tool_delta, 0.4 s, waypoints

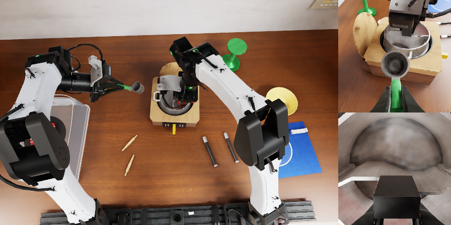R 48 700 335, -14 99 1, 4 -1 100, 28. L -162 616 333, 87 46 15, 17 0 -98, 11. Camera 796, 0 93 36, 100 0 0

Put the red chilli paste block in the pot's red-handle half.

R502514450494504501501 L532508561483501510489
